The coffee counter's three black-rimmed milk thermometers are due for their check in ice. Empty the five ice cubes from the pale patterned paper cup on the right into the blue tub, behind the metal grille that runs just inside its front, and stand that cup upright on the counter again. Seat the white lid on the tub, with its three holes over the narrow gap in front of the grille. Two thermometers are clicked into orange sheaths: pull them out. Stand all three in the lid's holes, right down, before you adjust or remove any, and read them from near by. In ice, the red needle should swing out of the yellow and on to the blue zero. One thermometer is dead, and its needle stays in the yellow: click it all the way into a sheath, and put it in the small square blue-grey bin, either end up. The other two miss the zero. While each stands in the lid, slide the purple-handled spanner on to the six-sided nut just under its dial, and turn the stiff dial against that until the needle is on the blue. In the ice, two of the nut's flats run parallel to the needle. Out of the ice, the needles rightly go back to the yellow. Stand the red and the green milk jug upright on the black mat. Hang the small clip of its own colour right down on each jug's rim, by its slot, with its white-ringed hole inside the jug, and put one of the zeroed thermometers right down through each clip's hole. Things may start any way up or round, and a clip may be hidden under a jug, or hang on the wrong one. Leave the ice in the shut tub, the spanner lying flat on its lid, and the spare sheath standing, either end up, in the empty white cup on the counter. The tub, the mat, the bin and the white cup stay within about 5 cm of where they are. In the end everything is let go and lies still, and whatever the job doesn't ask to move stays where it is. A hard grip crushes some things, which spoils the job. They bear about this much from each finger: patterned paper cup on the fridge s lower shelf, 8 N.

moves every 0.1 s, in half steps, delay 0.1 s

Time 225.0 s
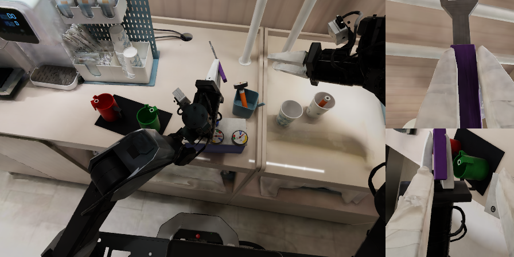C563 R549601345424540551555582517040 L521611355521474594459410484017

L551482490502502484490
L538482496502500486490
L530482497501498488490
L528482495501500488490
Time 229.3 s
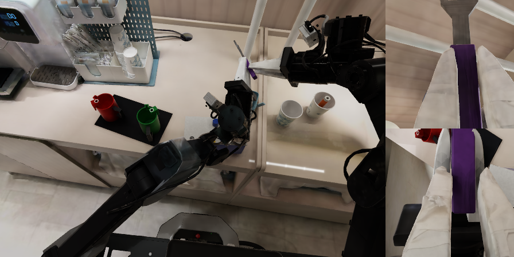C563 R539608346424548544559579516016 L536609354515472595445418484017

hold
hold
L500502500500500500524
L500500500500500500524
L500500500500500500518
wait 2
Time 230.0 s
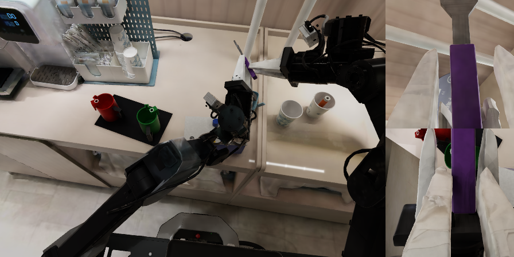C563 R539608346424548544559579516016 L536609354515472595445418484039

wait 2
L492508479
L484516460
L473528451
L463534454
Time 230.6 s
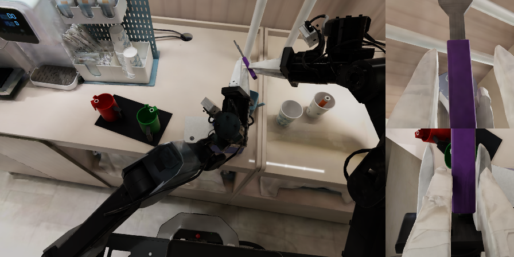C563 R539608346424548544559579516016 L533612348515471594444419484039

L474520465502502520523
L495504468506506536523
L505492471506508536512
L505492475506506536500
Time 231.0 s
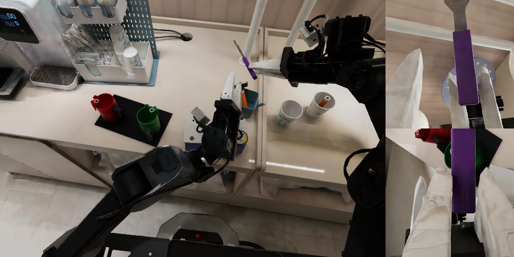C563 R539608346424548544559579516016 L530614342523472593461410482061

L504498479506506538500
L502504482504508538500
L500504484506508536500
L499504486506506536500
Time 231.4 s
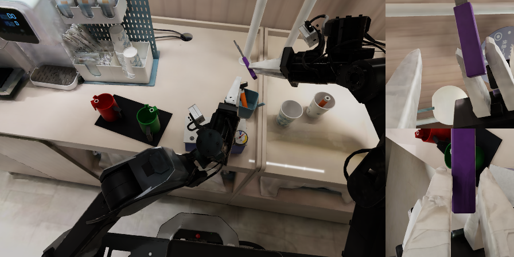C563 R539608346424548544559579516016 L532615337536476590486403480061

L499508486506508538500
L497508486508508537500
L495508488508508535500
L497514488506510536500
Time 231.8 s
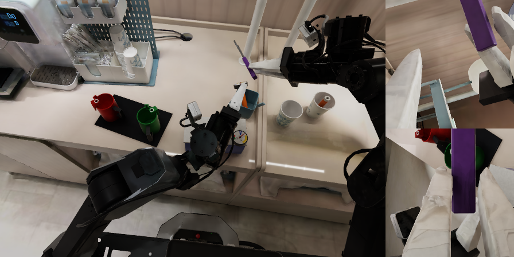C563 R539608346424548544559579516016 L533617334548482586511404474061

L495516488508510535500
L493514489510510535500
L491518491508510535500
L491518491508510533500
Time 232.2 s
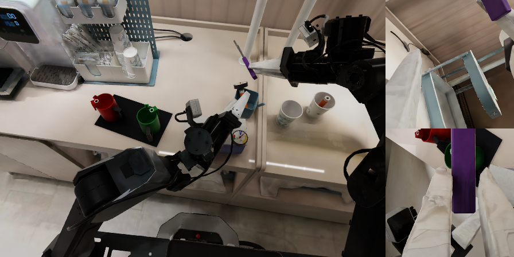C563 R539608346424548544559579516016 L533620331559491581533412466061

L491518489510512533500
L491522489510514533500
L487524491510514533500
L485524492512516533500
